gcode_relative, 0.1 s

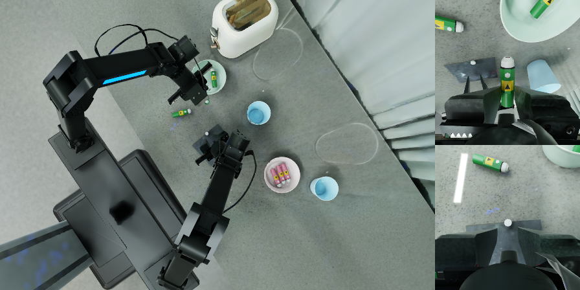R 337 35 42, -1 57 -82, 100 0 -1, 26. L 392 146 128, 19 -63 -75, 98 7 19, 18. Camera 304 -56 1131, 4 5 -100, 82 -58 0

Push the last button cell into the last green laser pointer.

T1 G91 G1 X0.0 Y0.0 Z0.0 A0.0 B0.0 C0.0 S26.6
T2 G91 G1 X13.4 Y12.0 Z-1.0 A6.3 B0.3 C-4.7 S0.0
